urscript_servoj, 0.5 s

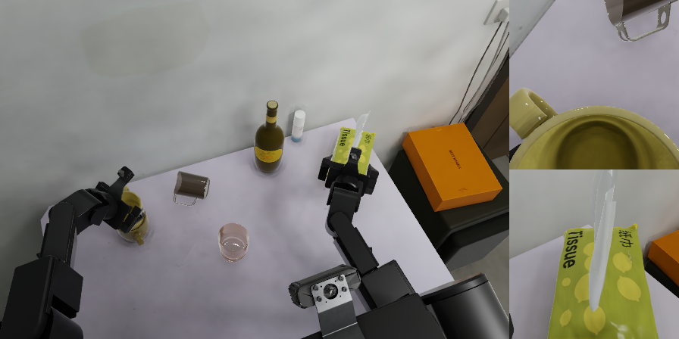R joints -12 7 8 -91 3 -44 39, 502 -331 124, 75 -55 -37, -60 -80 0, 100. L joints 60 -40 -69 55 59 -43 -40, 571 259 120, 32 -45 -83, -83 -56 -1, 84. Camera -65 179 1188, 50 -21 -84, -35 -94 2
servoj([-0.2152, 0.1267, 0.1398, -1.5808, 0.0544, -0.7706, 0.6721]) # right
rq_move(1) # right
servoj([1.0533, -0.6899, -1.2007, 0.9583, 1.0253, -0.7433, -0.6918]) # left
rq_move(40) # left

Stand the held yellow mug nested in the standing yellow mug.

rq_move(0) # right
servoj([1.0438, -0.6781, -1.2081, 0.9482, 1.0269, -0.7368, -0.6978]) # left
rq_move(143) # left
